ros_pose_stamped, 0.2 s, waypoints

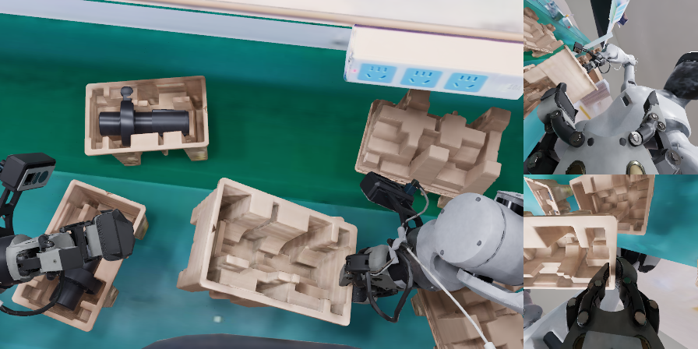R 301 -102 258, -11 49 -86, -8 -87 -49, 10. L 288 183 420, 25 -94 21, -39 10 92, 120. Camera 186 2 1042, 31 4 -95, 12 -99 0
right_pose: {position: {x: 0.3015, y: -0.1025, z: 0.2585}, orientation: {x: -0.965, y: 0.024, z: 0.061, w: 0.255}}
right_gripper: {position: 0.0096}
left_pose: {position: {x: 0.2880, y: 0.1832, z: 0.4196}, orientation: {x: 0.627, y: -0.030, z: 0.236, w: 0.741}}
left_gripper: {position: 0.1202}

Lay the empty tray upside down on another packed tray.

right_pose: {position: {x: 0.2925, y: -0.0958, z: 0.2653}, orientation: {x: -0.937, y: 0.056, z: 0.083, w: 0.335}}
right_gripper: {position: 0.0030}
left_pose: {position: {x: 0.2896, y: 0.1858, z: 0.4266}, orientation: {x: 0.610, y: -0.045, z: 0.289, w: 0.737}}
left_gripper: {position: 0.1206}
